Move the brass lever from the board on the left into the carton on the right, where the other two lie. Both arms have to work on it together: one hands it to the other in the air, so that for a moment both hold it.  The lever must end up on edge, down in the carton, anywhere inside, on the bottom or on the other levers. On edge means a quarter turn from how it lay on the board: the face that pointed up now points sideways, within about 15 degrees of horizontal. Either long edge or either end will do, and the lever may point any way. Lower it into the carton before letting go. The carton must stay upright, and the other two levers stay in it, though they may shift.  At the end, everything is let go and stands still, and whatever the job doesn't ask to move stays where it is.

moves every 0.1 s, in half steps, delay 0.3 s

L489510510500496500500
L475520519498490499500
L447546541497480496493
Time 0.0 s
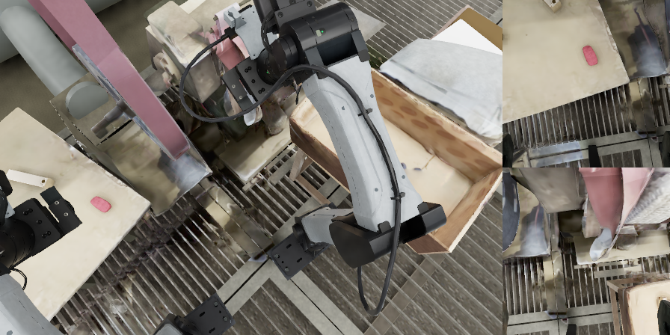C570 R502625341471586542579497561098 L414629275476589538581498558098

L426566557495470496493
L414584567493462492490
L409588569493456492493
L404586569493454492490
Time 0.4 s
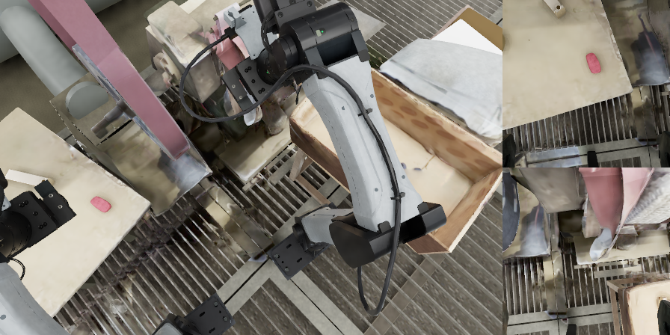C570 R502625341471586542579497561098 L409633280474589537578497562094

L404584571494452495493
L397572575496452498490
L396562578499452502493
L394562578498452504491
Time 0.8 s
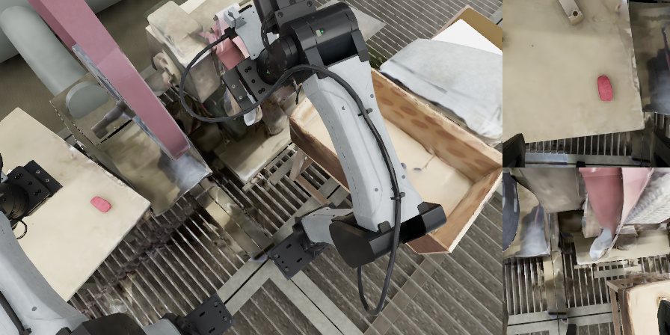C570 R502625341471586542579497561098 L394650292474593527565497576081

L396568578498452504494
L400578574498452504491
L404588565497452501493
L421588549499464502492
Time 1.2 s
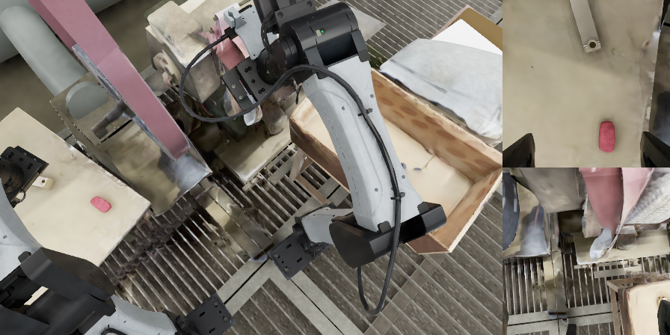C570 R502625341471586542579497561098 L378664305472594517547499588069

L431586538500476504495
L449560522501486507500
L458538518503492508500
L471512508503494508500
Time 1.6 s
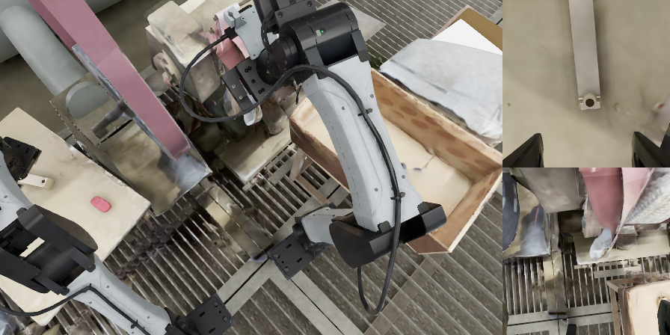C570 R502625341471586542579497561098 L364682315472596508529501596058

L476500504503494508500
L479494501503494508500
L482496500502496505500
L483496498502496505500
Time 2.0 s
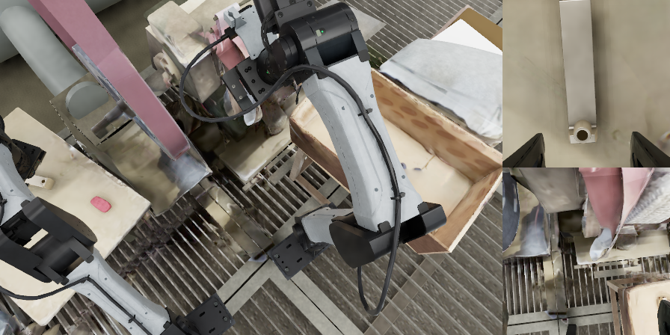C570 R502625341471586542579497561098 L361689318471595507526501596057

L483496498502496505500
L485496499
L490498497
L493498501
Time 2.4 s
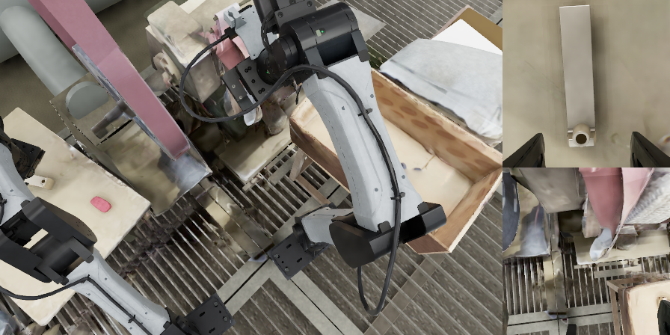C570 R502625341471586542579497561098 L360689318470595508526500597057

L496500503
hold
hold
hold
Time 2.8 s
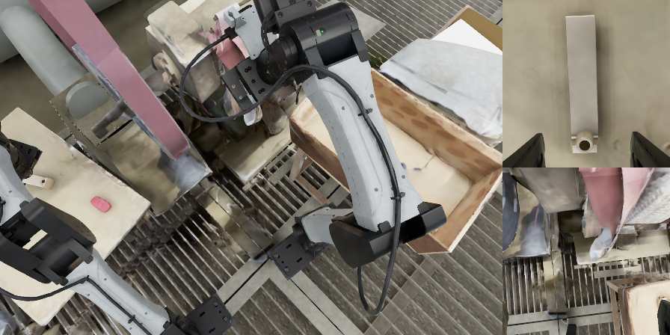C570 R502625341471586542579497561098 L359689318468594508524500597057

hold
hold
hold
hold
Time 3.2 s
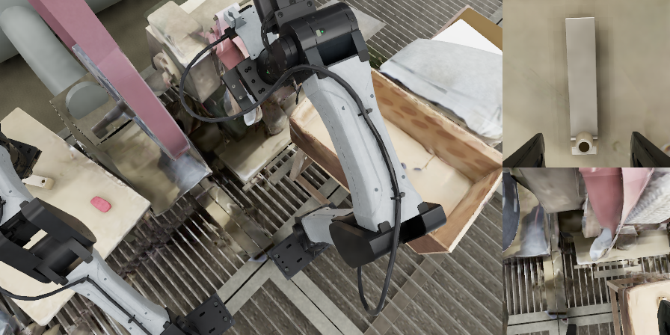C570 R502625341471586542579497561098 L358689318468594508524500597057

L498512499500500500495
L496524500500498500495
L498552495497498496495
L502580487494496495500
L508590484493496492500
L511584481493498492500
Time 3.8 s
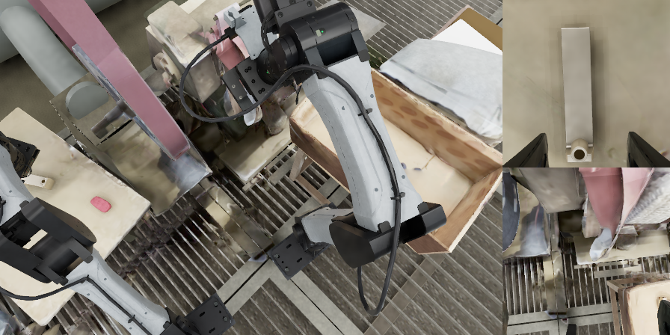C570 R502625341471586542579497561098 L357689319466593510524498597052

L512560484495498493500
L511542486494500495500
L511530487494500495489
L511524487495500496489
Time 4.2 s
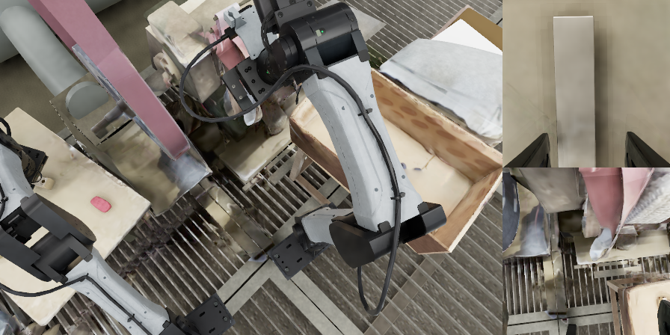C570 R502625341471586542579497561098 L356700319466594509523499597050

L511522487495500496495
L511520486495500496500
L511516487495500496500
L511514487495500496500
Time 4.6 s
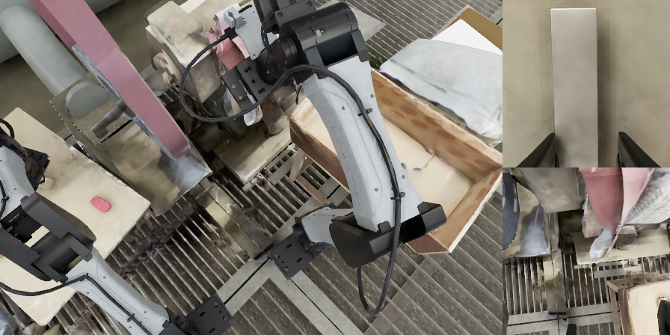C570 R502625341471586542579497561098 L356702319466594509523499597040

L507506490497500496460
L505504494497500496460
L504500497499500497474
L504500497499500497474
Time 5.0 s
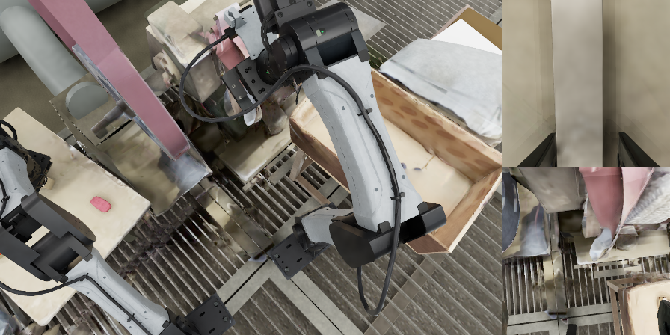C570 R502625341471586542579497561098 L357704318467594508523500597033

L504500497499500497474
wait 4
L502480501
L503460499
L516420494
L526382492507500508490
L563370470514512502490
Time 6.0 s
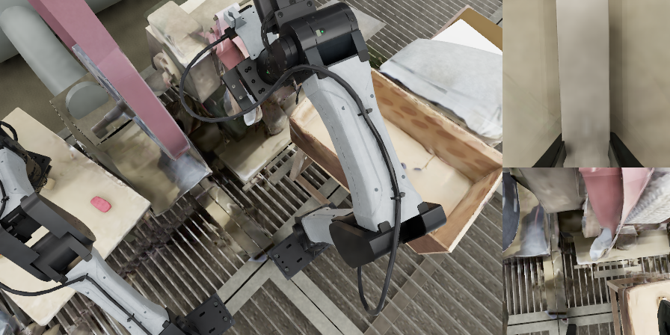C570 R502625341471586542579497561098 L358704316470595505522502597027

L589362458525522499490
R498504495496500503500 L601364456535532497490
R495508487492502503500 L604380455538536496490
R488520470483504507494 L609402448537540493490
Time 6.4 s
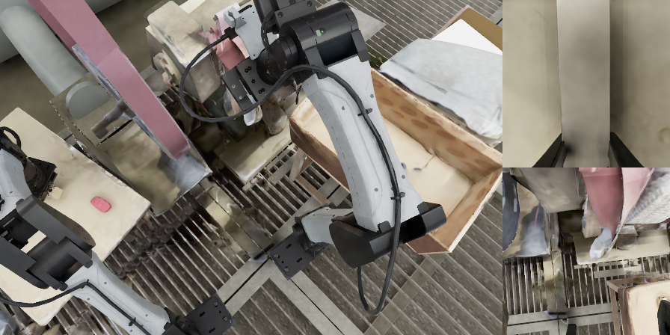C570 R502625341471586542579497561098 L368700308479598500524505597027

R483526456476508513494 L616418449534542490490
R474534439466510519490 L617424450535544488490
R468534424463512526492 L620424454537546487490
R465534416459514529489 L625426452537546487490
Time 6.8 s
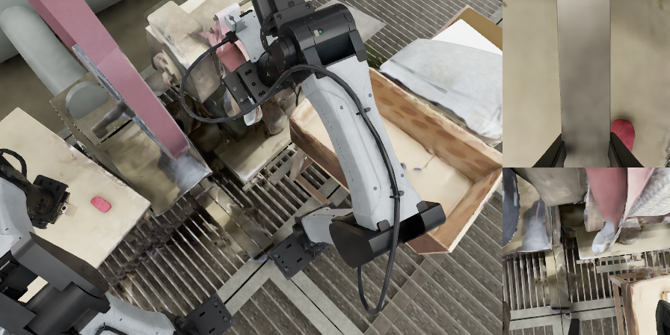C570 R502628339472588537580500560094 L388688295490599513536491593027

R465532412457514530493 L627430457539548488490
R463532411456516532490 L634434467542548487490
R461534410454516531493 L636438475542548487490
R458532411454516531490 L642442486543546485490
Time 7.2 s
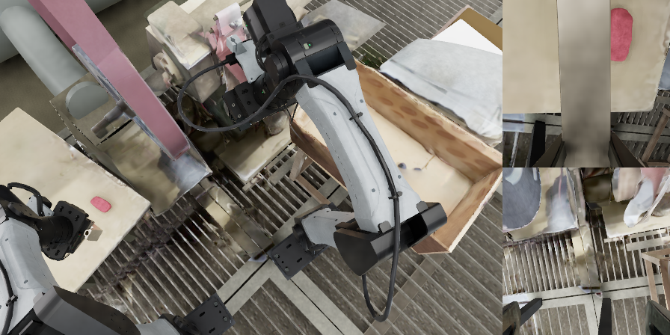C570 R499636329466592520583519553081 L409681281507597523549476584027

R458530413453516533493 L647444495541546484490
R459530416453516533490 L651446509542544482490
R459530414453516533493 L657448520543544481490
R460526416454514531491 L661450531543542476490
